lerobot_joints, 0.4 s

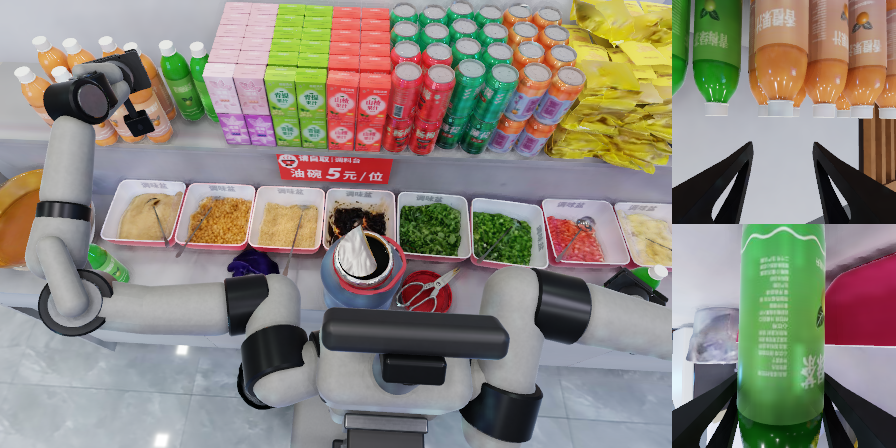R joints -34 88 -86 -82 -63 40 -7, 275 -652 126, 62 -62 -48, 71 70 0, 61. L joints 14 102 56 -99 -54 -46 -38, 530 524 502, 78 40 -48, -46 89 -1, 53. Camera -102 73 1042, 49 2 -87, 4 -100 0
{"right_j1.pos": -34.2, "right_j2.pos": 87.8, "right_j3.pos": -86.2, "right_j4.pos": -82.3, "right_j5.pos": -63.3, "right_j6.pos": 39.7, "right_j7.pos": -6.5, "right_grip.pos": 68, "left_j1.pos": 14.4, "left_j2.pos": 102.4, "left_j3.pos": 55.8, "left_j4.pos": -98.7, "left_j5.pos": -54.1, "left_j6.pos": -45.9, "left_j7.pos": -37.7, "left_grip.pos": 59}

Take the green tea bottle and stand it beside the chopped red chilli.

{"right_j1.pos": -34.0, "right_j2.pos": 87.7, "right_j3.pos": -86.5, "right_j4.pos": -82.6, "right_j5.pos": -63.2, "right_j6.pos": 39.5, "right_j7.pos": -7.0, "right_grip.pos": 100, "left_j1.pos": 14.9, "left_j2.pos": 102.9, "left_j3.pos": 55.2, "left_j4.pos": -99.1, "left_j5.pos": -54.3, "left_j6.pos": -46.2, "left_j7.pos": -37.4, "left_grip.pos": 60}
